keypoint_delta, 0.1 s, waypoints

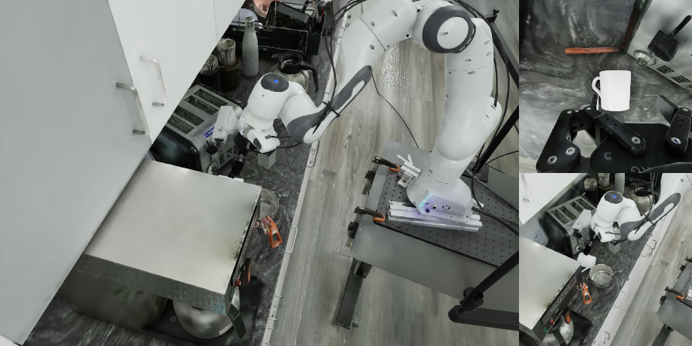R -75 863 747, -36 93 1, 12 4 99, 88. Camera 989, 1 77 64, 100 -1 0

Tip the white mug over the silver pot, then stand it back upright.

R489515497520502492517510483
